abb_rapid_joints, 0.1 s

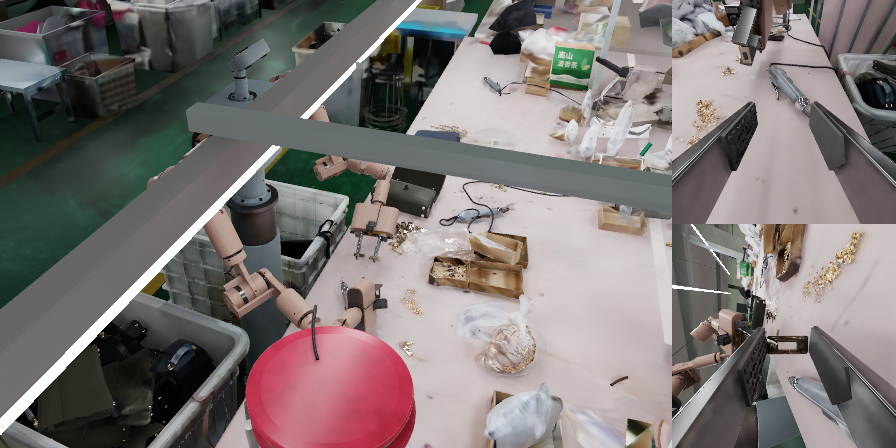R joints -60 81 119 -51 58 109 -31, 523 -209 99, 8 94 -34, 20 -35 -92, 38. L joints -109 -94 133 -93 -51 62 45, 434 -48 101, 7 -88 -47, -100 -7 -2, 50. Camera 872 -1534 1286, -28 78 -56, 94 34 0
T_ROB_R: MoveAbsJ [-59.8,80.6,119.0,-50.7,58.3,109.1,-30.5], vmax, fine, tool0;
T_ROB_R: g_MoveTo 38.0;
T_ROB_L: MoveAbsJ [-109.3,-93.6,132.6,-93.4,-51.3,61.7,44.9], vmax, fine, tool0;
T_ROB_L: g_MoveTo 50.3;

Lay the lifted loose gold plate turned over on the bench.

T_ROB_R: MoveAbsJ [-62.2,82.3,121.4,-51.7,60.7,109.9,-28.7], vmax, fine, tool0;
T_ROB_R: g_MoveTo 31.7;
T_ROB_L: MoveAbsJ [-108.2,-94.4,130.5,-91.0,-55.6,58.6,50.0], vmax, fine, tool0;
T_ROB_L: g_MoveTo 49.7;
